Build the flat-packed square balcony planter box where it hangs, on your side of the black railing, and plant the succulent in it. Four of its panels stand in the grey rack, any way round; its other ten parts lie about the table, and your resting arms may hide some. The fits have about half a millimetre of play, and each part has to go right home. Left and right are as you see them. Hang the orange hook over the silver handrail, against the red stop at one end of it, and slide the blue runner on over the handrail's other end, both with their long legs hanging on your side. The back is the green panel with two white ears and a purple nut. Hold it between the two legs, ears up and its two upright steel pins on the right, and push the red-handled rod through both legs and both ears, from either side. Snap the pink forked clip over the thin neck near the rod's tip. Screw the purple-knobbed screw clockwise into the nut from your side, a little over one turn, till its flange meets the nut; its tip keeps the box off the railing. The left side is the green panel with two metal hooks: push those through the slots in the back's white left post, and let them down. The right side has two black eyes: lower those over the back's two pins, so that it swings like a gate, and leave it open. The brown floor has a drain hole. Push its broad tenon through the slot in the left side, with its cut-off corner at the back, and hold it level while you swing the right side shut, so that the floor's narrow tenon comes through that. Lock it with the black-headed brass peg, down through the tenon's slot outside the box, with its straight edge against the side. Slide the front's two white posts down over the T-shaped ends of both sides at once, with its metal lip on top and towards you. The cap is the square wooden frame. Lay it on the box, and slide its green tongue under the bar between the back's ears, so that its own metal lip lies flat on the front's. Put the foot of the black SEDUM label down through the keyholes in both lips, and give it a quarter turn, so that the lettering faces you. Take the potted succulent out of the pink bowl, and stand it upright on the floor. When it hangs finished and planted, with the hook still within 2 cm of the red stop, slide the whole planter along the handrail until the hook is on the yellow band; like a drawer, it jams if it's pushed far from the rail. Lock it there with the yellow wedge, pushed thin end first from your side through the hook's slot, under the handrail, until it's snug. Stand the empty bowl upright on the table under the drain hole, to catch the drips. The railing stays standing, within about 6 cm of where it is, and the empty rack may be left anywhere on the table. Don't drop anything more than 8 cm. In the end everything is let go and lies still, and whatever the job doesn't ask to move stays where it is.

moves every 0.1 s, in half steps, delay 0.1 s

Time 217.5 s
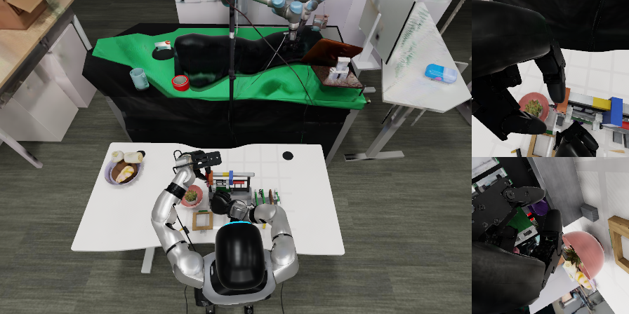C555 R484761373509568573401513500018e535709337 L471710379535587465472475408030e445686328

R500500500500500500488
R500500500500500500488
R500500500500500500488
R500502500499500513490
R500502500500500525490
R502502501499502533490
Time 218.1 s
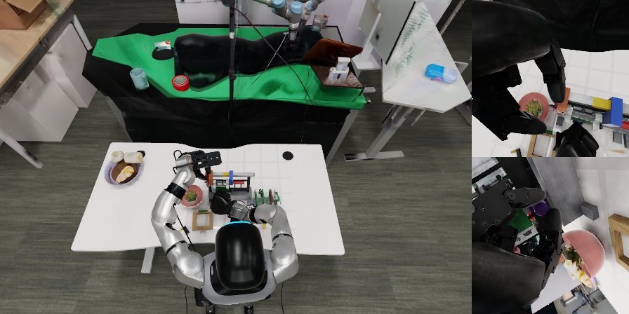C555 R484761373504568573400506499016e535711336 L471710379535587465472475408030e445686328

R500502500500500535490
R500502500498500537490
R500502500498500535490
R500502498498500535490
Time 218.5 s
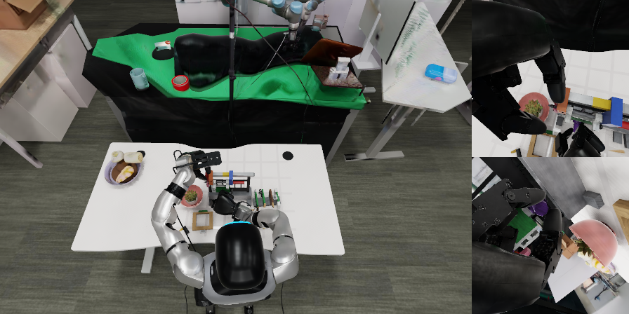C555 R484761373490567574401487499016e537715334 L471710379535587465472475408030e445686328

R500502498498500535490
R500502500497502523490
R500502502496502511490
hold
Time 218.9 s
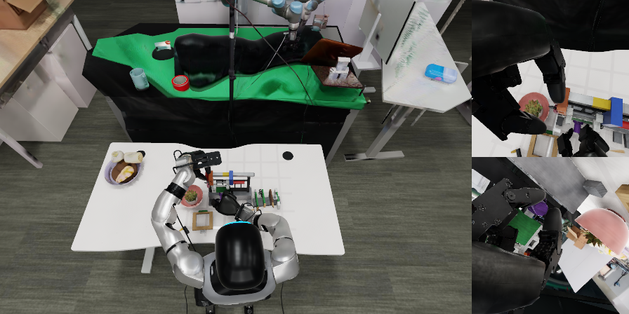C555 R484761373479565573404471498016e538719331 L471710379535587465472475408030e445686328

hold
hold
hold
hold
